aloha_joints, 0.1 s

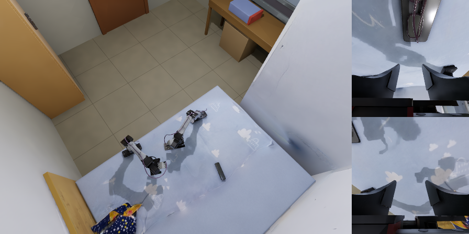R joints 19 94 76 -57 -17 -48, 305 -274 138, 13 35 -93, 93 -36 0, 87. L joints -62 123 105 -75 0 44, 198 79 91, -3 5 -100, -96 27 4, 66. Camera 731 -286 2039, -38 21 -90, 48 88 0
[-1.081, 2.149, 1.825, -1.305, 0.001, 0.762, 0.76, 0.324, 1.648, 1.325, -1.002, -0.290, -0.842, 1.00]

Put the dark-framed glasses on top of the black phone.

[-0.920, 1.954, 1.684, -1.311, -0.003, 0.974, 0.76, 0.324, 1.648, 1.325, -1.002, -0.290, -0.842, 1.00]
